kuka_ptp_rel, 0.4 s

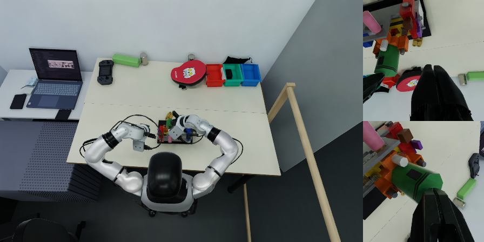R joints -89 -57 73 -5 8 -6 50, 327 6 212, 32 60 -73, 34 65 68, 0. L joints -115 80 -85 -19 8 -50 -69, 266 114 240, 48 -12 -87, 24 97 0, 0. Camera -155 -40 1126, 48 0 -88, 3 -100 2

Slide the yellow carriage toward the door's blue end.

R: PTP_REL {A1 -0.15, A2 0.18, A3 0.10, A4 0.34, A5 0.41, A6 0.01, A7 0.04}
